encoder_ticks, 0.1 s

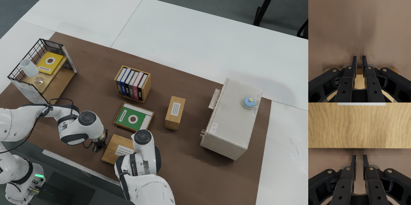R joints 22 -19 17 -160 9 143 -60, 289 -177 26, 0 1 -100, 100 5 0, 13. L joints -24 -8 -32 -147 -4 141 -141, 278 70 23, 1 1 -100, 100 4 1, 14. Camera 5 -341 1189, 46 19 -87, 38 -93 0
2295,1834,2245,224,2146,3676,1368,13,1771,1958,1686,371,2001,3655,440,14

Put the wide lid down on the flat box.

2289,1858,2253,228,2137,3693,1383,14,1780,1978,1680,379,2004,3661,438,14
